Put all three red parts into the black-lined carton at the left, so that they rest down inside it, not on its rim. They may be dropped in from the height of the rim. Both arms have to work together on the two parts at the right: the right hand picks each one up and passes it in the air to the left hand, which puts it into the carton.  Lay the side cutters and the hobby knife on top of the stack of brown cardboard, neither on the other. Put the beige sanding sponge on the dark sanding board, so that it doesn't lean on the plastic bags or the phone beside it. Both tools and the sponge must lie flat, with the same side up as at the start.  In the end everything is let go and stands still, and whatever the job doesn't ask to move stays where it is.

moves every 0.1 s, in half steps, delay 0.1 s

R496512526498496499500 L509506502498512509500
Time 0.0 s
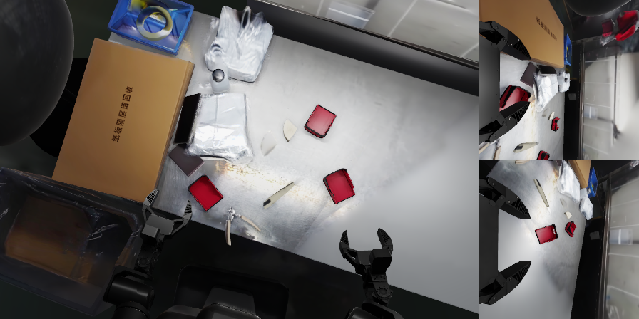C582 R590845247495559580600501505094e566831130 L453846276532529590594499467095e407821140

R493524551496490499500 L518514506498522515500
R486536582487476497500 L521512511499536527500e410496567
R483544602480464495500 L525518510494546534500e393490590
R484546605480456493500 L521514511495552538500
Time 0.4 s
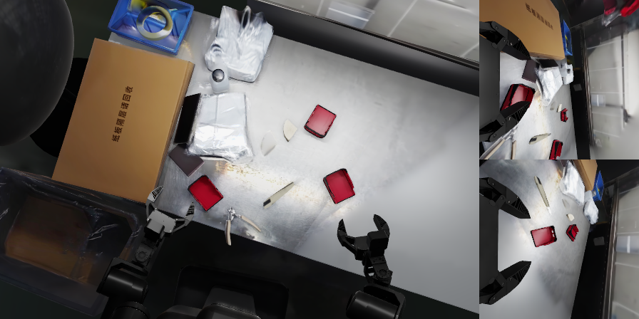C582 R587852262485566574598500521094e578829142 L458850277547539579583513445095e395820150

R486550597478456493500 L521508511495554538500
R492550564484472494500 L515508511496552540500
R495548538491486496500 L511506512496552540500
R493534514496494499500 L511508510495554538500
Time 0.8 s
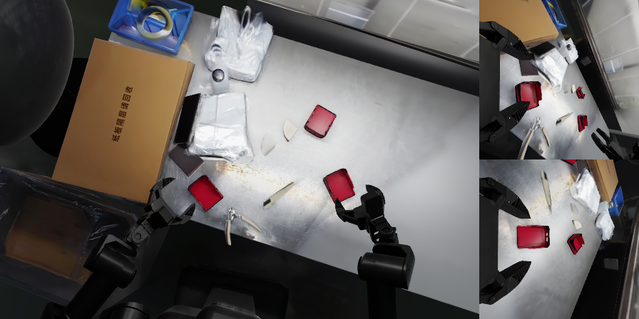C582 R585862276472574561591500542094e594823158 L462852277560557556550528418095e378813174

R501510504 L511508510495554538500
R502500501 L511508510496552540500
L509508510496552540500
L507508511495554538500
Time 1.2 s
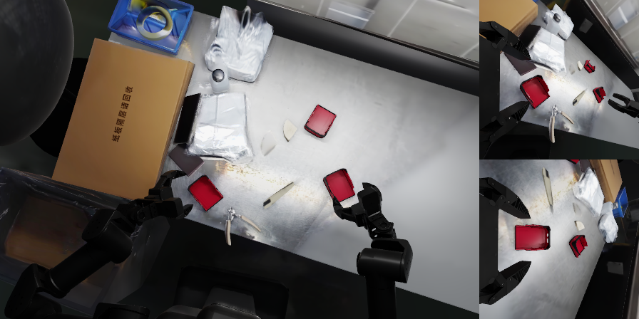C582 R585863276472574561591500542094e594823160 L465855277558576529505531405095e371803198

L507506513497554538500
L510504514497552538500
L516504512495552536500
L516506514495552536500
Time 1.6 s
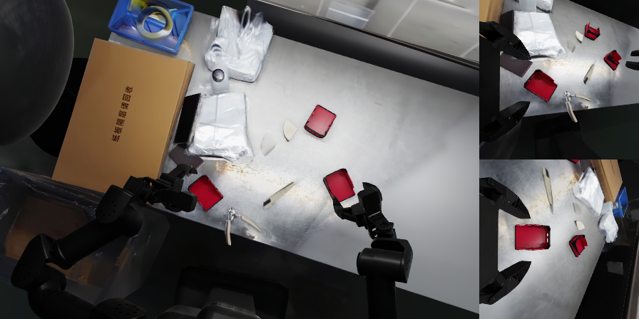C582 R585863276472574561591500542094e594823160 L466857278541591505460522411095e377801217

L514510515497552538500
L513512511497550536500
L513516509496548534500
L508520508498532523500
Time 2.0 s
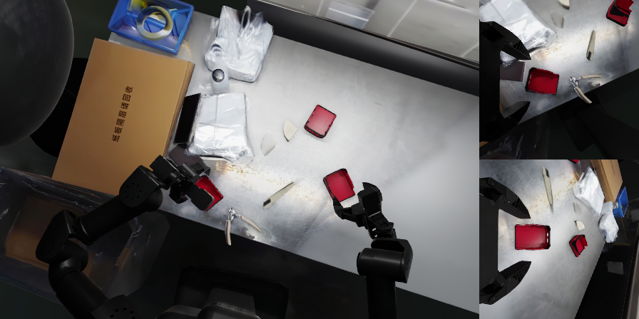C582 R585863276472574561591500542094e594823160 L468860279515598491427505432095e388803230

L504524507497518513500e524486531
L499516502498508507500e506484517
L499504502
L499500502
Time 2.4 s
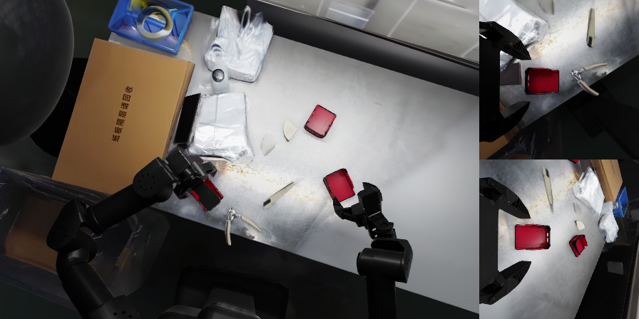C582 R585863276472574561591500542094e594823160 L469863279508599489422500438095e393802236

hold
hold
R495516503 L501518496
R491534504500504500500 L502536491
R487546507 L499548490
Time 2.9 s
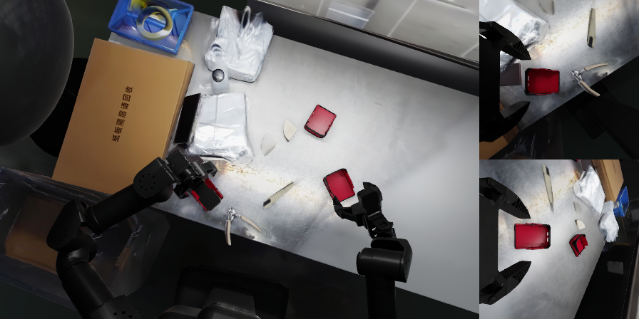C582 R585866277473574561591499541094e593824160 L469866279509599490422500438095e393802235

R486548508 L500550492
R492542508 L501544496e502502500
R492536508 L501540496e502498501
R495520505500500502461 L500522498500498500460
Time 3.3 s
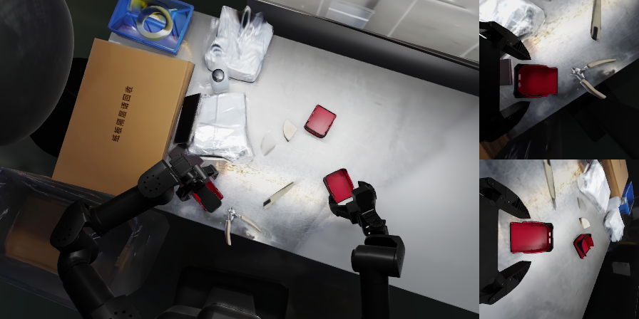C582 R583874279473575561591499541094e590826160 L469875278509599489421500438095e394804235

R494508501500500502461 L498508499500498500460
R496502501500500502465 L500502498500500500465
R496502499499500502480 L500500500500500500480
R496502499499500502480 L500500500500500500479
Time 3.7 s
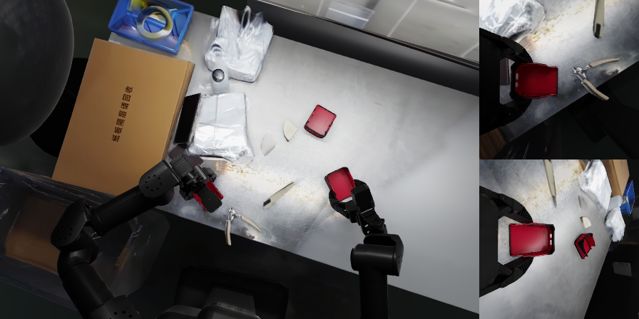C582 R583875279473574561591499541076e590826161 L469875278509599489422500437076e394804235

R496502499499500502480 L500500500500500500479
R496502499
R496502499
R496502499
R496502499
R496474499 L500472500
R496448499500498500490 L500446498
R465426499506490500490 L471416493501494498490
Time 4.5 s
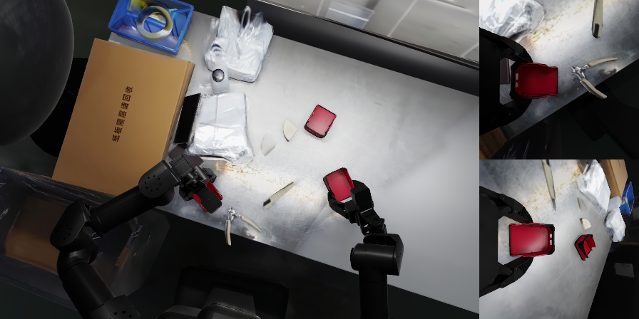C582 R581872278471575559591503541076e590826161 L469871277508599489422499437076e391801234

R437422498511486501490 L442406484500488498490
R398438489512480505490 L409422474500484498490
R381454485512478507490 L393442463499482496490
R367466483513476509490 L376462458500480498490
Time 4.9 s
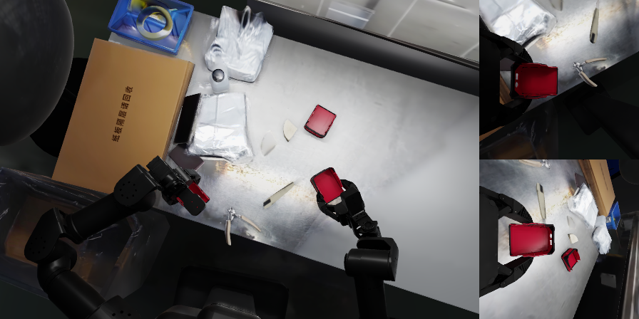C582 R563860276460569560585503553076e589827160 L452856272512599488429500429076e378790225

R369470482512476507490 L376472458500480498490
R367474483514476507490 L373482454498478499490
R368476484515476509490 L371488455498476499490
R367478483513476509490 L368496453498476499490
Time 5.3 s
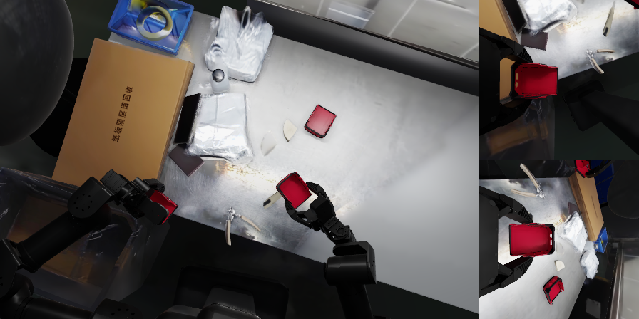C582 R536855272446561557575504567076e583830159 L428851264517598491441502419076e364769208

R369478482512478507490 L368502452496476499490
R367478483512480507490 L366508452496474499490
R366478483512480507490 L366512454496474499490
R366476485510482506490 L366518454496476499490
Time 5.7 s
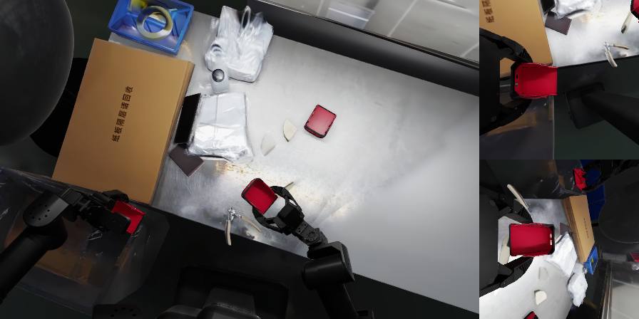C582 R509852268434554552564503577076e576834162 L402852255520598492455502411076e361749193

R368476484509484504490 L369524455496476499490
R367476483509488504490 L369534455496476499490e508472490
R367478481507488504490 L371540455497476497490e505488503
R374478483505490505490 L376558453496478499490
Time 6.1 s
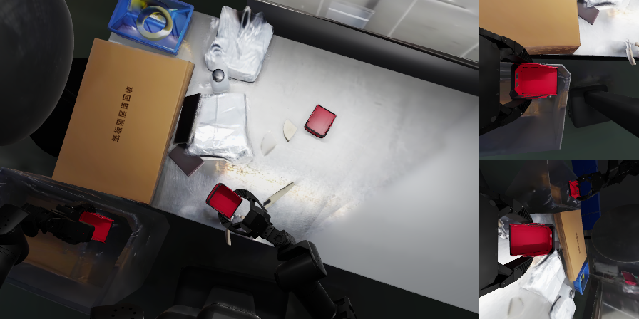C582 R481848264427549548556502583076e566837167 L378858247525597494469502405076e362745189

R383478487505492503490 L384574458496480501490
R411482490504496501490 L429598473496488499490
R436486494e479498530 L459612484498492500490
R475494500e502496524 L490592492
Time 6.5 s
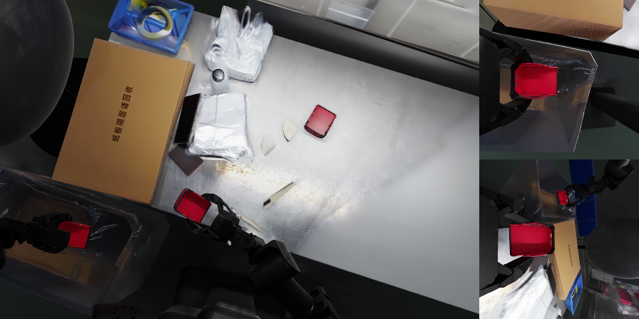C582 R462845261425547546553501585076e557838173 L362876242526597496479501402076e361752193

R497496503 L494564493
R508500506 L496530501
R508500506 L498512499
R506500507 L496502499
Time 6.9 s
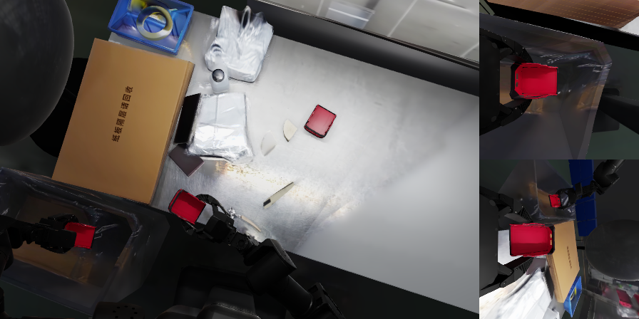C582 R461845261425547546552501585076e557838175 L362884241525597495479500402076e360760197

R506500507
R505500505
R505500503
hold
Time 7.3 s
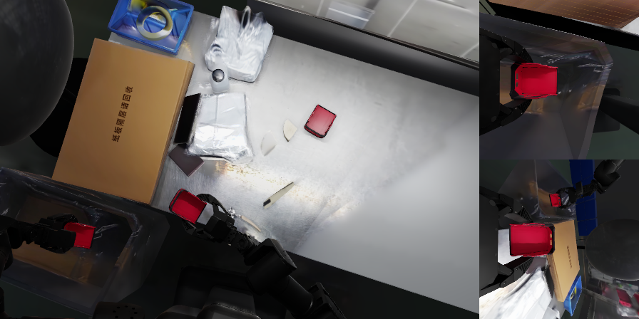C582 R461845262425547546553500585076e557838175 L362884241525597495479500402076e360760197

hold
hold
L500498500500500500519
L500498500500500500519
L500474500500500500516
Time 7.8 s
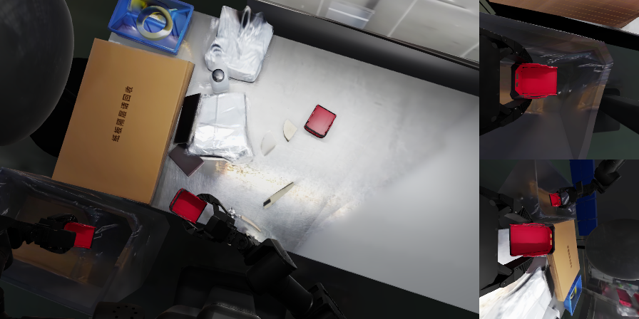C582 R461845262425547547553500585076e557838175 L362884241525597495479500402086e360758196

L500448500500500500508
L506418507500500498500
L519404510499502496500
L552404524501506496500
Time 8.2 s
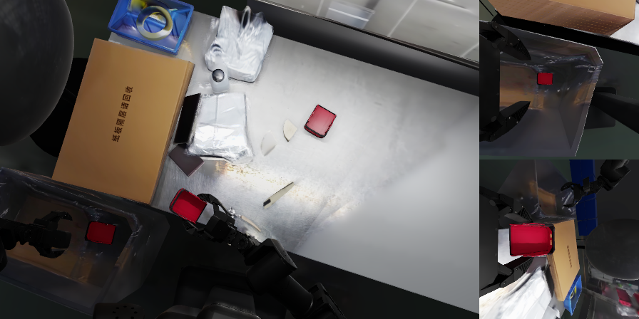C582 R461845262425547547553500585076e557838175 L362870241526596493480499402094e361751193

L583410532500510494500
L607418537500512492500
L607424537500512492500e513462501
L613430537498514490500e511472510
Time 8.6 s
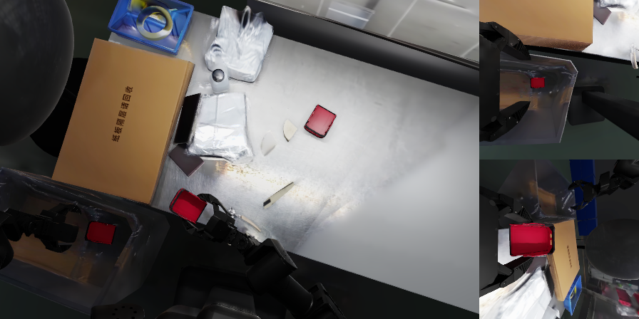C582 R461845262425547547553500585076e557838175 L380854247530595491473499404094e363743190

L610434534496514491500
L615438536498514490500
L617440536499514490500
L619440537499516490500
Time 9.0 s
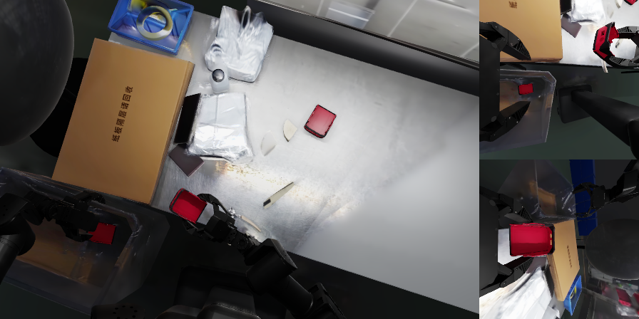C582 R461845262425547547553500585076e557838175 L402842254534593485465498406094e363742193

L619442535498516490500
L623446536497514488500
L623448534499514488500
L624452532499514490500e501600562
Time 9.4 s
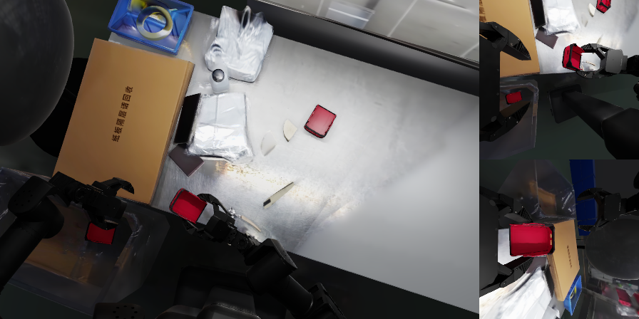C582 R461845262425547547553500585076e557838175 L425831261539590479456498410094e363755202

L624456532499514490500
L622472526499512490500
L621482520499510490500
L586500507500508492500
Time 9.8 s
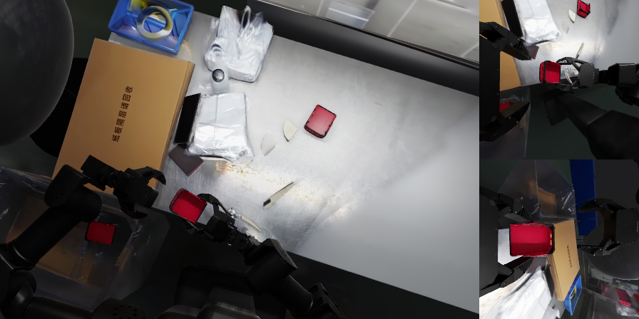C582 R461845262425547547553500585076e557838175 L448827266541587474450498414094e367779214

L551520497500506494500
L517518496
L507506494
hold
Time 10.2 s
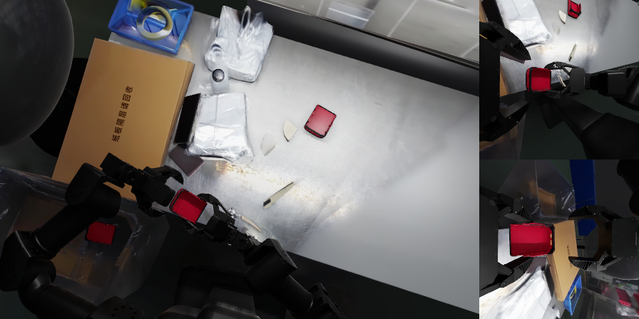C582 R461845262425547547553500585076e557838175 L455829266543586473448500415094e371788219

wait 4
L509518496
L521538493
L527550485
L526550481
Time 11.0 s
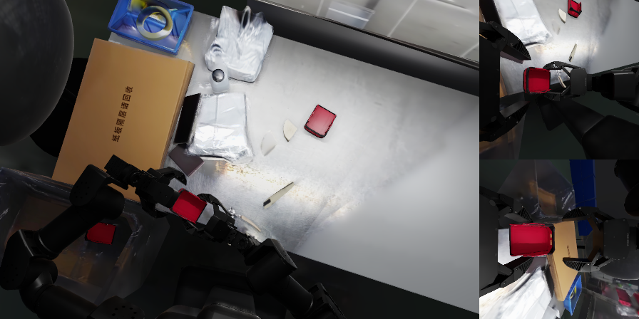C582 R461845262425547547553500585076e557838175 L458835265543587474448500415094e372790219

L522546482
L521542484
L512524491500500500461
L505510495500500500461e499494502
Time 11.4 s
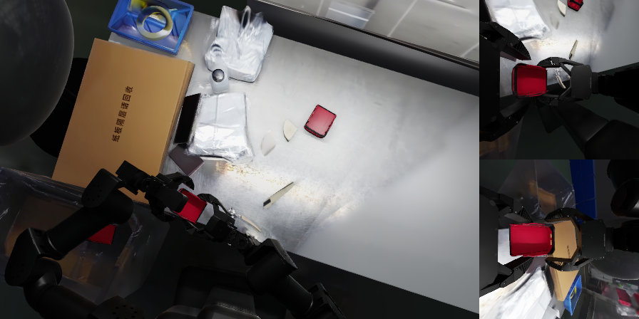C582 R461845262425547547553500585076e557838175 L462842262543586474448500415091e373793219

L501502498500500500465
L500500500500500502480
L500500500500500500479
L500500498500502500479
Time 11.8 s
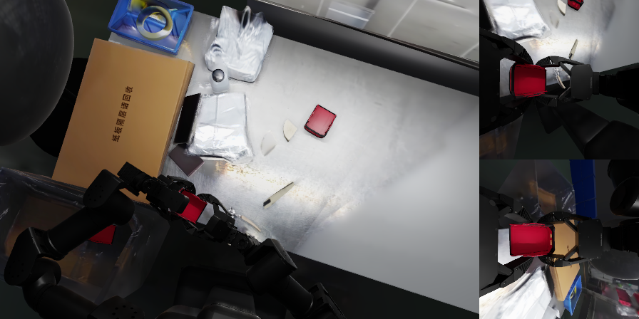C582 R461845262425547547553500585076e557838175 L462843262543587474448500415077e373792219

hold
hold
hold
R500500500500498500519 L500500498
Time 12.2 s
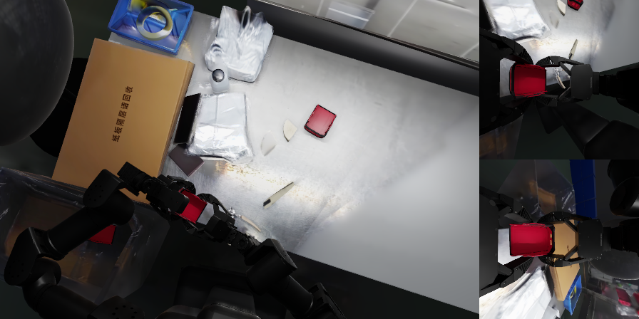C582 R461845262425547547553500585076e558838175 L462843262543587474448500415077e373792219

R500500498500498500519 L500498498
R522486488500500500517 L490476509
R542476473500500500509 L478454518
R568468476e555492482 L447450518503494505490
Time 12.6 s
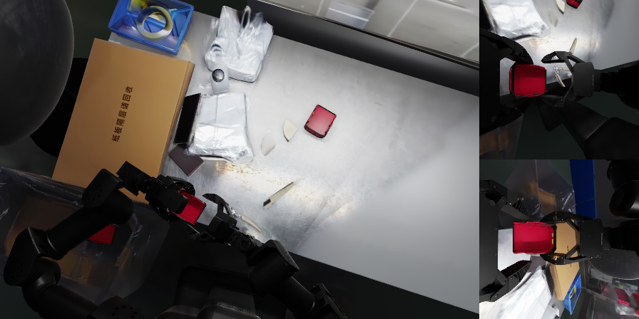C582 R465842260425547547553500585095e561837174 L460839263542586473446499416077e371788217

R584468482498504500500e561488480 L422458510504490509490
R608480526500512498500 L395484492507490513490
R616492557500514498500 L379506480508490514490
R621506578498522499500 L370524468505488519490
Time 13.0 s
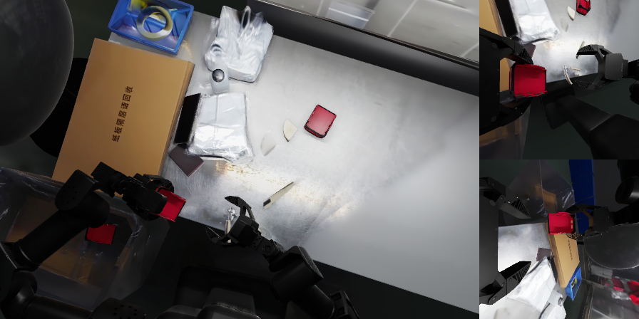C582 R485838263428547550557500582095e570836171 L441834262538590480452500412077e365768209

R620512583496526499500 L369530466504486522490
R612518583494532500500 L370538461504486522490
R613520586494538500500 L375538462505486521490
R604518585494544500500 L377540462507486521490
